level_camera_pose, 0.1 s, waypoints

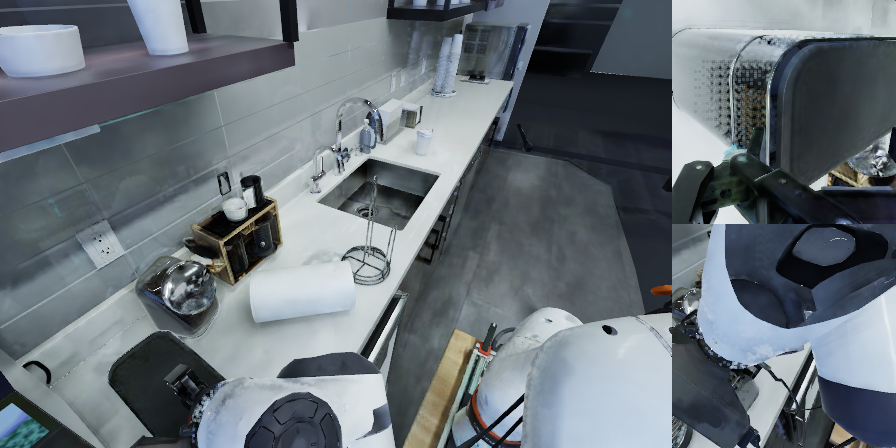R -210 519 205, -54 75 38, -63 -66 42, 87. Camera 757, 0 61 79, 100 0 0
R447630301446575538437434542087

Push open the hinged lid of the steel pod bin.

R446630301444574538439433542088
